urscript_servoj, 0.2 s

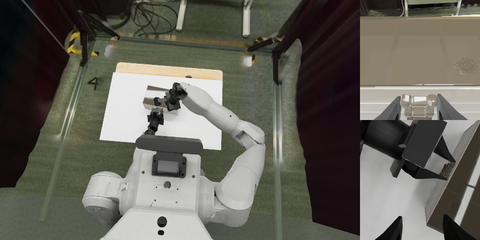R joints -45 -28 60 107 24 -46 91, 460 55 217, -11 32 -94, 95 31 0, 40. L joints -24 5 -11 -114 1 21 -4, 487 122 88, 92 -15 -35, -16 -99 0, 34. Camera 51 -36 1292, 30 2 -95, 7 -100 0
servoj([-0.7849, -0.4816, 1.0385, 1.8631, 0.4237, -0.8079, 1.5878]) # right
rq_move(142) # right
servoj([-0.4121, 0.0871, -0.1867, -1.9923, 0.0260, 0.3626, -0.0690]) # left
rq_move(158) # left

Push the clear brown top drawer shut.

rq_move(141) # right
servoj([-0.4120, 0.0881, -0.1866, -1.9923, 0.0273, 0.3624, -0.0701]) # left
rq_move(57) # left
